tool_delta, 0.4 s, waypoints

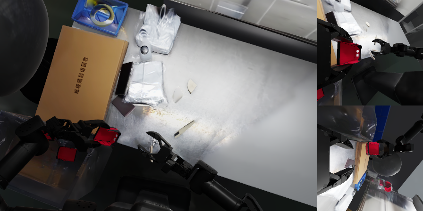R -81 1381 36, -81 8 57, 53 -30 79, 69. L -244 1326 49, 66 75 -9, -47 31 -83, 76. Camera 1502, -1 99 14, 100 1 0

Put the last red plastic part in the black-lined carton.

R439635472500458515498 L415598428497475470478
